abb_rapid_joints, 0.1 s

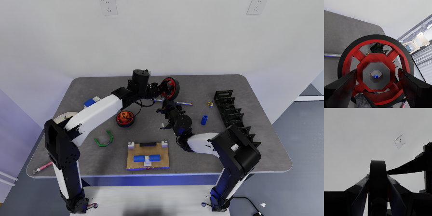R joints 36 95 38 70 15 -149, 407 -81 258, 93 32 18, -36 74 56, 24. L joints -39 108 101 -16 11 -39, 424 -87 298, 56 -72 -41, -38 -67 64, 63. Camera -126 -53 815, 64 -1 -76, -1 -100 0
T_ROB_R: MoveAbsJ [35.7,95.1,37.7,69.6,14.7,-149.2], vmax, fine, tool0;
T_ROB_R: g_MoveTo 23.7;
T_ROB_L: MoveAbsJ [-39.1,108.5,100.5,-16.1,11.0,-39.2], vmax, fine, tool0;
T_ROB_L: g_MoveTo 63.2;

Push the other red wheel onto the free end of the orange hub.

T_ROB_R: g_MoveTo 0.0;
T_ROB_L: MoveAbsJ [-39.3,109.0,100.9,-15.9,10.2,-39.3], vmax, fine, tool0;
T_ROB_L: g_MoveTo 64.1;
